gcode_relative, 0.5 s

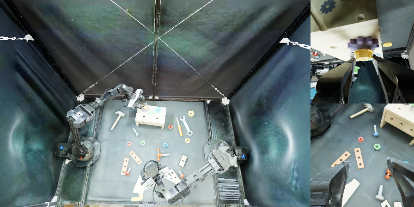R -111 28 272, 67 47 -58, 57 -82 1, 59. L 288 58 161, -24 -62 -75, 93 -37 1, 26. Camera -209 10 1240, 44 -2 -90, 1 -100 3

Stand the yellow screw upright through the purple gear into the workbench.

T1 G91 G1 X0.0 Y0.0 Z0.0 A0.0 B0.0 C0.0 S59.4
T2 G91 G1 X0.2 Y-0.3 Z-10.0 A0.0 B0.0 C0.0 S12.2
